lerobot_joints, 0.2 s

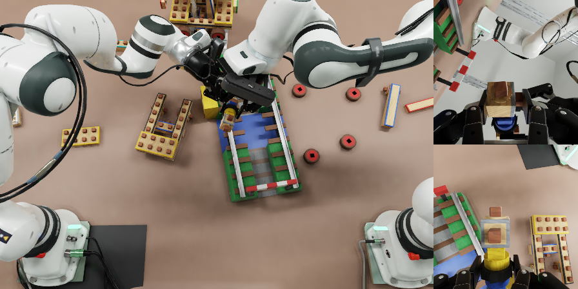R joints -26 63 94 -116 -46 117 -81, 299 -11 250, -28 33 -90, 28 93 25, 45. L joints -27 44 -6 -93 -77 85 21, 366 -23 223, -69 -72 -1, 30 -31 90, 43. Camera -93 19 1035, 35 1 -94, 0 -100 -1
{"right_j1.pos": -25.6, "right_j2.pos": 63.1, "right_j3.pos": 94.4, "right_j4.pos": -115.9, "right_j5.pos": -46.5, "right_j6.pos": 117.3, "right_j7.pos": -81.5, "right_grip.pos": 51, "left_j1.pos": -27.4, "left_j2.pos": 43.9, "left_j3.pos": -5.6, "left_j4.pos": -93.3, "left_j5.pos": -76.7, "left_j6.pos": 84.9, "left_j7.pos": 20.8, "left_grip.pos": 49}

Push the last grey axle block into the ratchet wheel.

{"right_j1.pos": -25.7, "right_j2.pos": 63.2, "right_j3.pos": 94.4, "right_j4.pos": -116.1, "right_j5.pos": -46.3, "right_j6.pos": 117.2, "right_j7.pos": -81.4, "right_grip.pos": 5, "left_j1.pos": -27.4, "left_j2.pos": 43.2, "left_j3.pos": -5.5, "left_j4.pos": -93.5, "left_j5.pos": -76.2, "left_j6.pos": 84.6, "left_j7.pos": 20.6, "left_grip.pos": 4}
